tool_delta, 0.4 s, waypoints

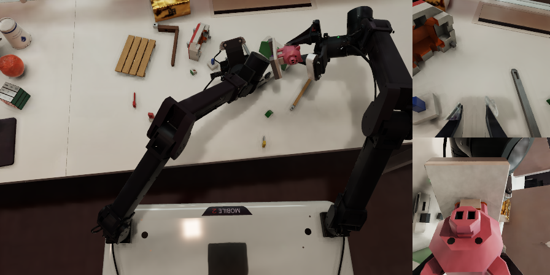R 248 745 525, -87 45 19, -36 -85 39, 48. L 81 864 577, -17 52 83, 96 -9 25, 24. Camera 902, 0 95 33, 100 1 0

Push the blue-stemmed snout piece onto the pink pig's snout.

R499499499500500500457 L484472480532515492500
